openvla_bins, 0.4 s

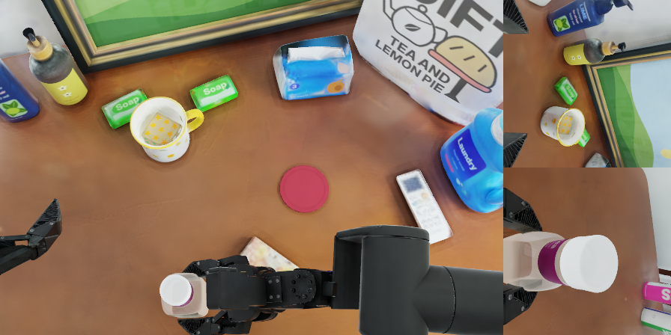R -100 197 763, -76 23 60, -3 -95 32, 59. L -315 31 693, 19 -56 81, 98 20 -9, 108. Camera 878, 0 -32 -95

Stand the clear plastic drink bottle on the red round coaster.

135 114 107 128 129 128 107 128 128 128 128 128 128 255
